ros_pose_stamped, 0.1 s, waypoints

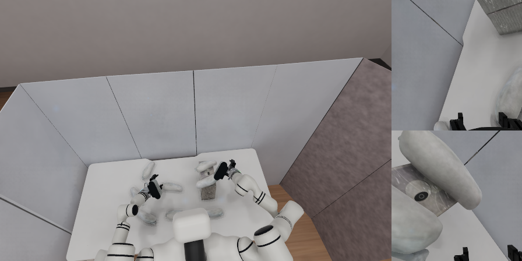R 480 -230 191, 71 -2 -70, 59 -54 60, 62. L 473 196 105, 73 -31 -61, -69 -32 -66, 62. Camera -115 -5 1291, 63 -4 -78, -9 -100 -2
right_pose: {position: {x: 0.4803, y: -0.2299, z: 0.1909}, orientation: {x: 0.812, y: 0.439, z: 0.334, w: 0.191}}
right_gripper: {position: 0.0620}
left_pose: {position: {x: 0.4734, y: 0.1962, z: 0.1048}, orientation: {x: -0.693, y: 0.571, z: -0.421, w: 0.126}}
left_gripper: {position: 0.0620}

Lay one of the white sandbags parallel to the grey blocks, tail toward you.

right_pose: {position: {x: 0.4590, y: -0.2087, z: 0.2350}, orientation: {x: 0.750, y: 0.606, z: 0.231, w: 0.130}}
left_pose: {position: {x: 0.4625, y: 0.1882, z: 0.1058}, orientation: {x: -0.647, y: 0.698, z: -0.294, w: 0.089}}
